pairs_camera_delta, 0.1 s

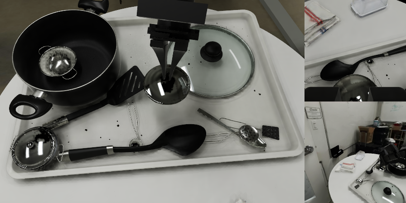R 32 -56 469, -13 95 30, -98 -16 10, 8. Camera 539, -1 -45 -89

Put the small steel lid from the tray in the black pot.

position x=-42 y=-35 z=+1 rotation rx=+6.0 ry=+2.8 rz=+2.3 grip=-8
